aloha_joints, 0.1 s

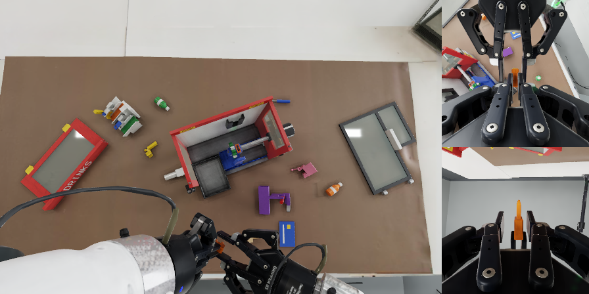R joints 36 -39 12 -143 73 159 102, 339 12 428, 39 83 -40, -92 38 -11, 31. L joints -56 -19 12 -101 -17 97 72, 338 28 454, -7 -42 -90, -92 38 -11, 9. Camera 451 20 890, 14 -2 -99, 0 -100 2
[-0.985, -0.329, 0.204, -1.765, -0.297, 1.701, 1.261, 0.11, 0.631, -0.683, 0.213, -2.495, 1.269, 2.771, 1.776, 0.35]

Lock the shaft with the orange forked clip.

[-0.984, -0.326, 0.206, -1.761, -0.295, 1.700, 1.257, 0.00, 0.610, -0.758, 0.204, -2.531, 1.219, 2.722, 1.825, 0.35]
